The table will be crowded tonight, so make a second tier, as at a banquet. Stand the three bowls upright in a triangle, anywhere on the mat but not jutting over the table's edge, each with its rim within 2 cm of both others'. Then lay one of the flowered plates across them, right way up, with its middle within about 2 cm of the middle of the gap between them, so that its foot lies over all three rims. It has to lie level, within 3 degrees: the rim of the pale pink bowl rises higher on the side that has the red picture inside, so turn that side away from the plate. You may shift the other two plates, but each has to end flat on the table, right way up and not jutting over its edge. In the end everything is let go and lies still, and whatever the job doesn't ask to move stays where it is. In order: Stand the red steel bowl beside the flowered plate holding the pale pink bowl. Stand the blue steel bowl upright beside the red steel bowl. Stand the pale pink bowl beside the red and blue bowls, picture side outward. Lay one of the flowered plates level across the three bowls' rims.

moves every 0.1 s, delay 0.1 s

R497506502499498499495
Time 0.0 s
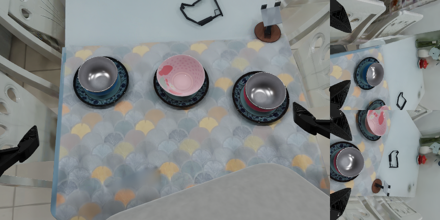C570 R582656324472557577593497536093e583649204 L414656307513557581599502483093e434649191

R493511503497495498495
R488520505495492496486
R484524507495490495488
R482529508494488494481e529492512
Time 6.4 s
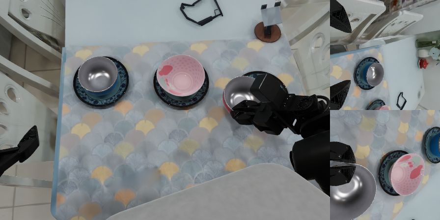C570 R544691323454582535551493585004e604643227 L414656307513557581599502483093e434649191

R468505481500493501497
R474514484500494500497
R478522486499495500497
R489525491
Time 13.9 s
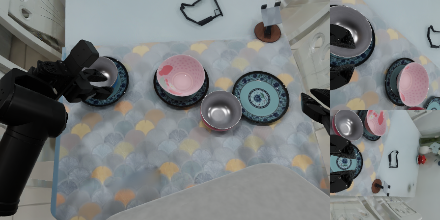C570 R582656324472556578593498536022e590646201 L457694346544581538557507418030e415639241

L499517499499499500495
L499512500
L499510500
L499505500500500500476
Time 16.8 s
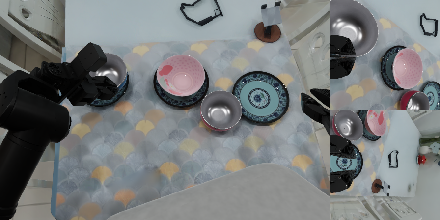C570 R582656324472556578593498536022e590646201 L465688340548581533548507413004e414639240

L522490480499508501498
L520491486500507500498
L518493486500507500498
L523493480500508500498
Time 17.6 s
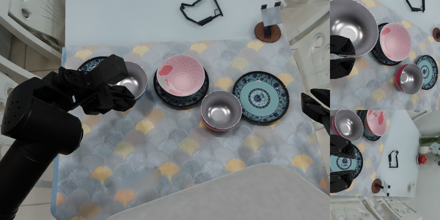C570 R582656324472556578593498536022e590646201 L479682328553582523531507405004e412638239

L520499484500507500498
L524500480500508500498
L520501483500507499498
L521501482499507500498
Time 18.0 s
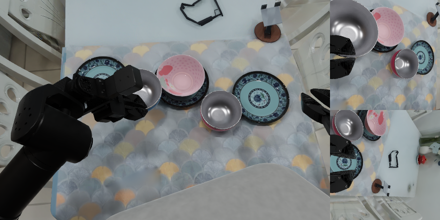C570 R582656324472556578593498536022e590646201 L487681321555582518522507403004e413638239

L526501479499508500498
L522500483500507499498
L521501483500507500498
L525501479500508500498
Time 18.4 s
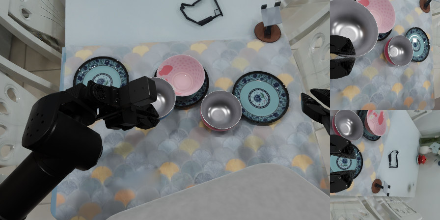C570 R582656324472556578593498536022e590646201 L494681315556582513513507401004e414639240

L521501482499507500498
L521500482499507500498
L525500480500508500498
L521500483500507499498
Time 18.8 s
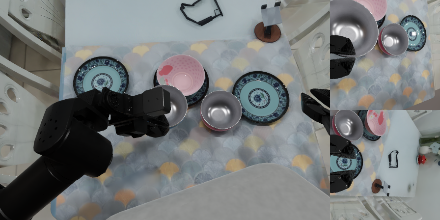C570 R582656324472556578593498536022e590646201 L502682308557582507504506400004e416639241

L521501483500507499498
L525500479499508500498
L521500482499507500498
L521500483500507500498
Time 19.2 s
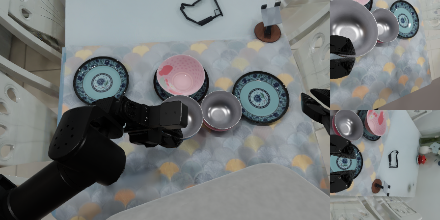C570 R582656324472556578593498536022e590646201 L510682301557582501494506400004e418640242

L525501480500509500498
L521500482499507499498
L520500483500507499498
L524500479500508500498
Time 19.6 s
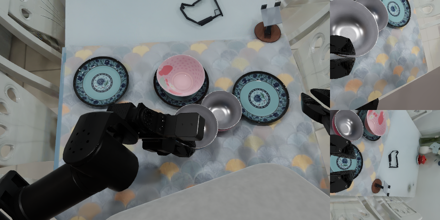C570 R582656324472556578593498536022e590646201 L518682295557582496485506401004e421641244

L521500482499507500498
L521503482500508500498
L524508480500510500498
L519507482499508500498
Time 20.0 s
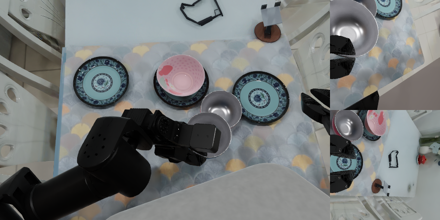C570 R582656324472556578593498536022e590646201 L526682288557582490474506404004e425641246

L513515487499508500498
L514524488500511500498
L510534489499510500498
L504537495499506501498
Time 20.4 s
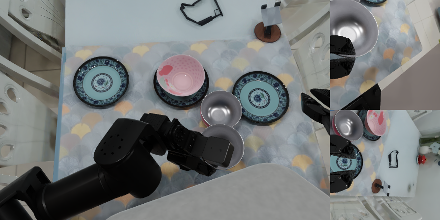C570 R582656324472556578593498536022e590646201 L532689283555581483461507408004e428642246

L499534498
L500528496
L501517496
L501510496
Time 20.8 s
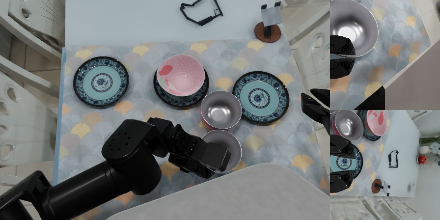C570 R582656324472556578593498536022e590646201 L532700283554582481459506409004e429643245

L502504497499501499521
L502502497499501499521
L501502498499500500517
L500502498499500500507
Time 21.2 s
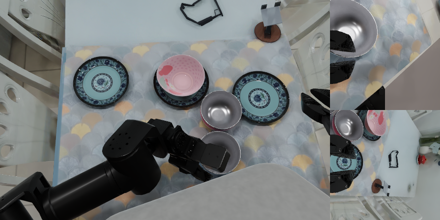C570 R582656324472556578593498536022e590646201 L532701282554582480458506410019e429644245

L500502498
L500501498
hold
hold
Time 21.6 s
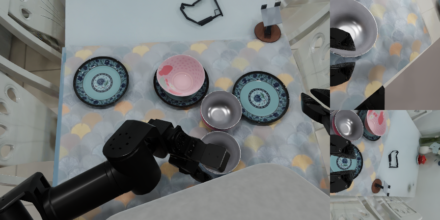C570 R582656324472556578593498536022e590646201 L532702282554582479458505410023e429644245

L500492499
L500485499
L500475500
L499470501
L500474502
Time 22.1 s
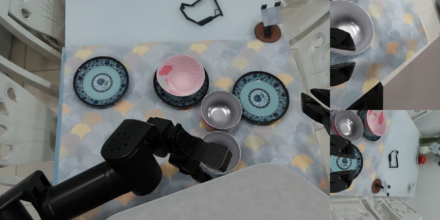C570 R582656324472556578593498536022e590646201 L532697281554581478458504409023e429643245

L501480502
L500489501
L500495501
hold
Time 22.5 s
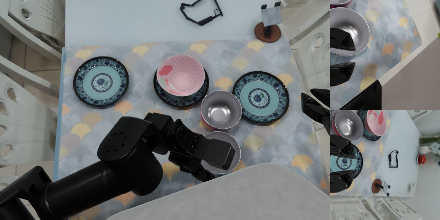C570 R582656324472556578593498536022e590646201 L532689281554581479458505410023e429642247

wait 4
L499500514503497499500e500500499
L495502546510489497500e499502496
L484505583517479496500e498503492
L468506604520474496500e497504490
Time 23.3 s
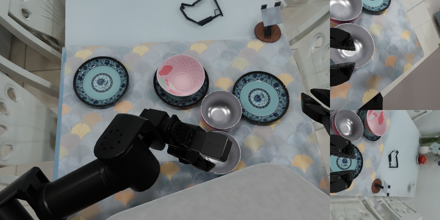C570 R582656324472556578593498536022e590646201 L531689294558581494468516407023e428643246

L454503605521473497500e496504489
L449502588518477498500e496504489
L462502554511485499500e497503492
L481503521504493500500e499501496
